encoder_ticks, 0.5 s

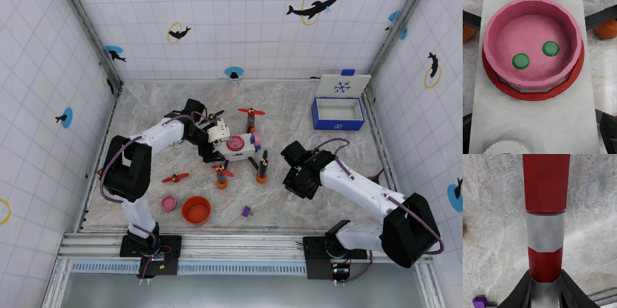R joints 36 72 46 -56 0 66, 177 -179 79, 11 7 -99, -51 -85 -12, 20. L joints -22 105 71 -36 33 54, 338 77 89, 7 -61 -79, -99 -15 3, 91. Camera -172 14 950, 49 2 -87, 1 -100 -2
2457,2867,2569,1413,2043,2804,20,1801,3242,2852,1639,2426,2666,91

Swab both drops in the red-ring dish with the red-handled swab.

2377,2792,2561,1383,2025,2433,0,1801,3233,3034,1413,2484,2556,92
